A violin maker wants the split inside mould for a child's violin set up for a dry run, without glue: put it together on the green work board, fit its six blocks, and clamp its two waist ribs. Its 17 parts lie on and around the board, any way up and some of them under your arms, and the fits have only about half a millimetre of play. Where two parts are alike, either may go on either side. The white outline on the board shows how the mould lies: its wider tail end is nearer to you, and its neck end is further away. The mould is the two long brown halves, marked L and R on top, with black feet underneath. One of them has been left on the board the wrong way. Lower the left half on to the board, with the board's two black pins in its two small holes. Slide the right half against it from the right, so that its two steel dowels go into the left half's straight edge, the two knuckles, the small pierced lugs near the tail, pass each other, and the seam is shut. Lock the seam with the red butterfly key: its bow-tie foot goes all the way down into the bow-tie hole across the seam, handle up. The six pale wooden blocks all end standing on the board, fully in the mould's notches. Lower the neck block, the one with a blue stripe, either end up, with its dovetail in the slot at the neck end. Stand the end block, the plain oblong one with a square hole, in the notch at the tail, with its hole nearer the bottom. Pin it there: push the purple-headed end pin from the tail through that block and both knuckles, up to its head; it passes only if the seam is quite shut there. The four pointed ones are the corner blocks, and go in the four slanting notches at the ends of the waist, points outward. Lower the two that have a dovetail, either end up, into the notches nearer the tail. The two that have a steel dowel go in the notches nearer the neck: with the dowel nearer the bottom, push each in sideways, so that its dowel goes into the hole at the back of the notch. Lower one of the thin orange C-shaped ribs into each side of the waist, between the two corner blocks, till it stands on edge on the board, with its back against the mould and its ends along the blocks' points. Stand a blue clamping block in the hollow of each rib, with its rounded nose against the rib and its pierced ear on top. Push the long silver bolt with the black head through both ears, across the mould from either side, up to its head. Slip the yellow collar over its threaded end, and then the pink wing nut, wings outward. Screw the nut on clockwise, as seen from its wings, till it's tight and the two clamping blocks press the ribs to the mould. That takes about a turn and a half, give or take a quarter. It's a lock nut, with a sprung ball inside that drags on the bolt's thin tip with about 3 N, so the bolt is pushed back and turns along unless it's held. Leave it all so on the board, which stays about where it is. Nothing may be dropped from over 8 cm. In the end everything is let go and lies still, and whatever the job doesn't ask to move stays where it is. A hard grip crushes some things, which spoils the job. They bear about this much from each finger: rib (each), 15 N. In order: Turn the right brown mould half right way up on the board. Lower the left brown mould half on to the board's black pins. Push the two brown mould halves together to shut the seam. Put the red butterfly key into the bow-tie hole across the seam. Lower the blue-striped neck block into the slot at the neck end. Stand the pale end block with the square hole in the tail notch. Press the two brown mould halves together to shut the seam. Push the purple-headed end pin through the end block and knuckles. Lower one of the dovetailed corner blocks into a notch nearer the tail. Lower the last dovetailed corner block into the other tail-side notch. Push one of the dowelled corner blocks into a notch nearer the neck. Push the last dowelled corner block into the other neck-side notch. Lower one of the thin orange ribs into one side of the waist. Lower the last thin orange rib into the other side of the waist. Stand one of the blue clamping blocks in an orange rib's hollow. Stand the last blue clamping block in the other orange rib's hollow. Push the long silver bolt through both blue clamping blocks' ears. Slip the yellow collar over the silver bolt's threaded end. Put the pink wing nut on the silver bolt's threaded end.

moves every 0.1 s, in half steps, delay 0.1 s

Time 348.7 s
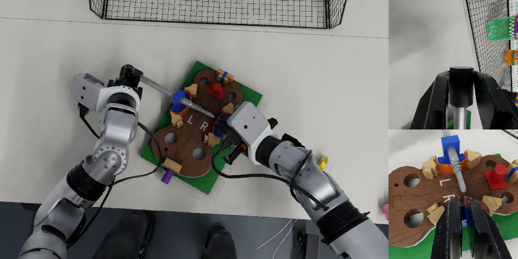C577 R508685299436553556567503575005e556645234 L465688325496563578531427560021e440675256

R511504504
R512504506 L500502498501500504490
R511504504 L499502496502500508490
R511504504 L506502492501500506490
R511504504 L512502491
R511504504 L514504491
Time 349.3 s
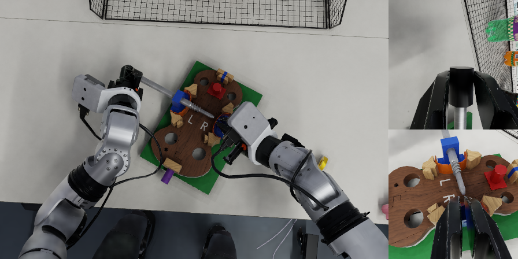C577 R508685299436552556567503575005e556645234 L465688325494561579533427559021e440676255

R511502504 L514502491
R511504504 L516502490
R511504504 L518502490
R511504504 L518502490
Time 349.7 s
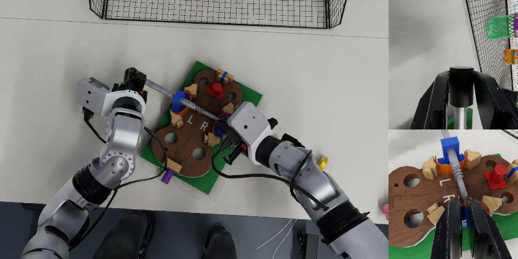C577 R508685299436552556567503575005e556645234 L467688323494561579532426560022e442676255

R511504504 L518502490
R511504504 L516502490
R511504504 L516502490
R511502504 L518502490
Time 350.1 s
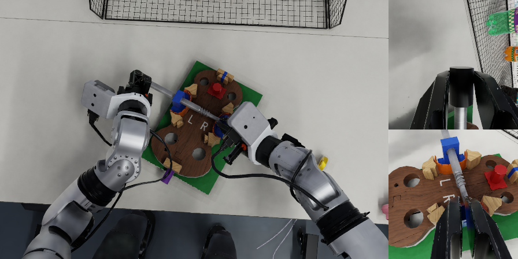C577 R508685299436552556567503575005e556645234 L469688322494561579532426559022e443676255

R511502504 L518502490
R511504504 L518502490
R512504506 L516502490
R512504506 L516502490
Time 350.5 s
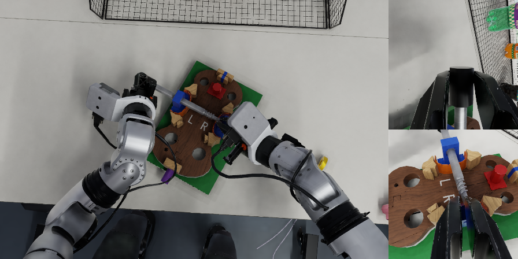C577 R508685299436552556567503575005e556645234 L472688321494561579533427559022e445677254

R511504504 L516502490
R511504504 L518502490
R511502504 L517502492
R511502504 L517502492
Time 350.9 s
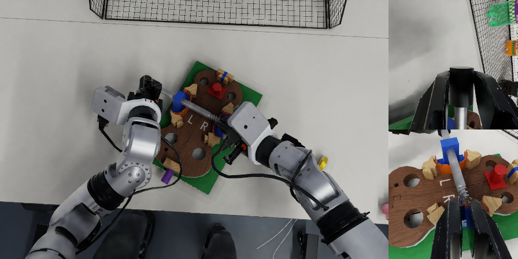C577 R508685299436552556567503575005e556645234 L474688320494561579533427559022e446677254

R511504504 L516502490
R512504506 L516502490
R511504504 L518502490e516506490
R511504504 L518502490e520506489
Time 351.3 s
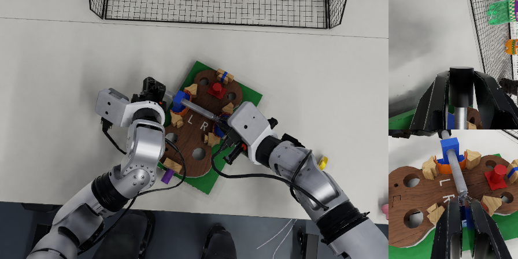C577 R508685299436552556567503574005e556645234 L475688319493561579532426559022e448677254

R511504504 L518502490
R511502504 L512502491
R509502504 L512502491
R509502502 L514502491
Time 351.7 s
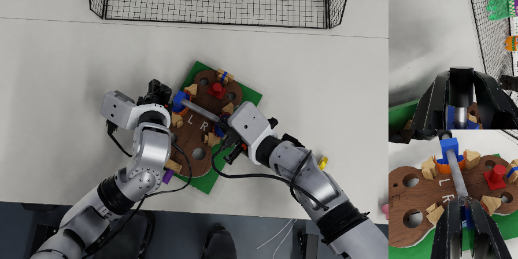C577 R508685299436552556567502574005e556645234 L477688318493561579533427559022e450678253

R509502502 L518504490
R509502502 L522502489
R509502504 L518502490
R509502502 L518502490e518504488
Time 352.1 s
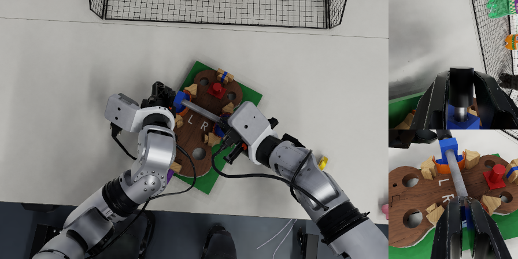C577 R508685299436552556567502574005e556645234 L480688316493561579533427559022e452678252

R509502502 L520502489e519506485
R509502502 L516502490
R509502502 L507502496
R509502502 L505502497
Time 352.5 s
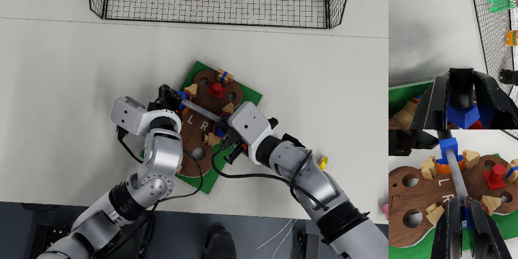C577 R508685299436552556567502574005e556645234 L482688315493561579533427559022e455679250

R509502502 L503504497
R509502502 L503502497
R509502502 L503502497
R509502502 L503502497
R509502502 L503502497
R509502502 L503502497
R509502502 L503502497
R509504502
R509502502 L501502498503502503490
R509502502 L501500498504500509490
R509502502 L501502498504500509490
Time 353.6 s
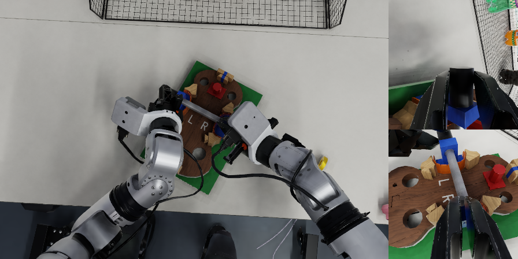C577 R508685299436552556567502574005e556645234 L482687315493559580534426558021e455679250

R509502502 L501504498499500506490
R509502502 L501506496
R509502502 L501506496e506504492
R509502502 L501506498e506504490
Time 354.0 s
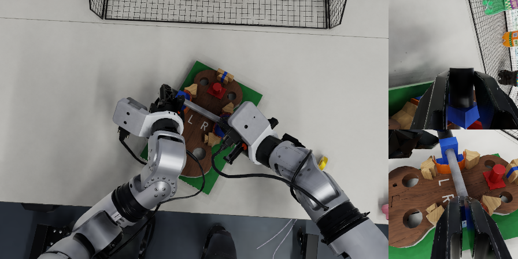C577 R508685299436552556567502574005e556645234 L483687315491558581535426557021e455679250

R509502502 L500506498
R509502502 L496504499
R509502502 L498504499
R509502502 L498504499
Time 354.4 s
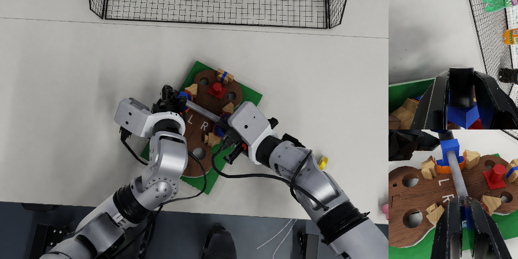C577 R508685299436552556567502574005e556645234 L483687315492559581536426557021e456679249

R509502502 L498504499
R509502502 L498504499
R509502502 L500504500500500498490
R516490496
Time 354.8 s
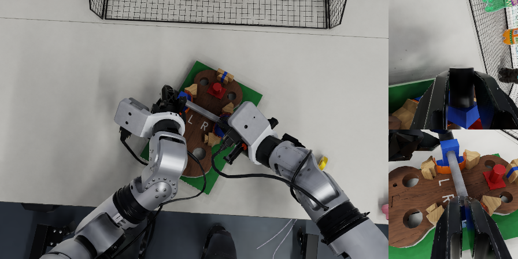C577 R508685299436552556567502574005e556644233 L483688315492559581536426557022e456679249

R524478490
R543472482498500492500
R553466480496496493500
R563472481495490489540 Le510504489
